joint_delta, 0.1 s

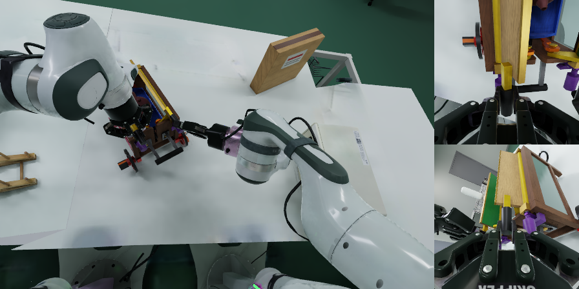R joints -7 -7 35 -134 114 138 -63, 506 8 255, 39 88 -28, 28 -40 -87, 19. L joints -14 -6 -13 -113 -17 106 -50, 461 124 258, -10 -22 -97, 55 -83 13, 19. Camera 150 11 868, 43 -18 -89, -2 -98 19

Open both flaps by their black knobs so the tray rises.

R484508485500490490491481 L508462512451489507525481
